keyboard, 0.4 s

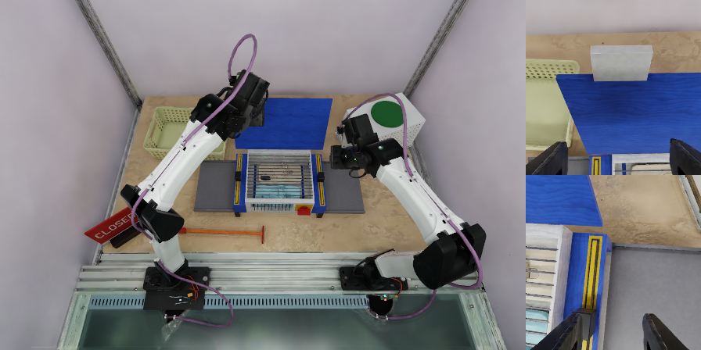R 222 745 486, -12 84 52, 99 11 7, 34. L -57 604 555, 2 66 75, 100 -1 -2, 58. Camera 949, -1 87 50, 100 1 0

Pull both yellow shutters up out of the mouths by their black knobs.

R> a39 f23 s23 k5 l3 x1 L> a14 f48 s29 k7 e1 x10
